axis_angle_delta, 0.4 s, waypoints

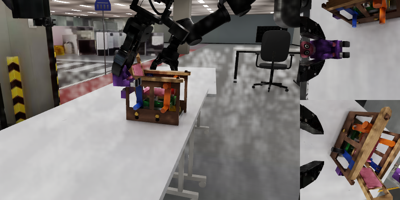R 438 -219 109, 14 69 -71, 90 21 38, 63. L 469 155 204, 46 -1 -89, 0 100 -1, 46. Camera 174 842 318, 27 -92 -27, -96 -28 0

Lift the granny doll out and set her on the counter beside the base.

right position: 0.0 0.0 0.0; rotation: 0.33 0.30 0.89 0.1; gripper: 6.3
left position: 0.3 1.3 -10.9; rotation: -0.09 -0.88 0.47 0.7; gripper: 0.0
